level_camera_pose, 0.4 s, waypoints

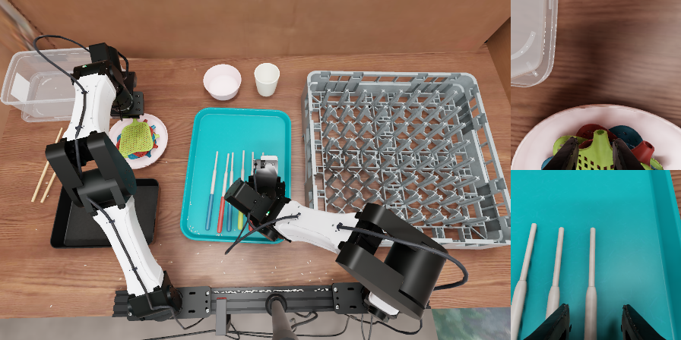R 21 749 245, 3 68 73, 100 -1 -3, 31. L -374 733 440, -18 96 20, 98 16 11, 23. Camera 793, 0 94 33, 100 1 0
R505687311503568573600499497031 L406683360482596520598516511023

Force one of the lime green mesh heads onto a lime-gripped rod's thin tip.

R505687311503568573600500496031 L407687359482597517598516510023
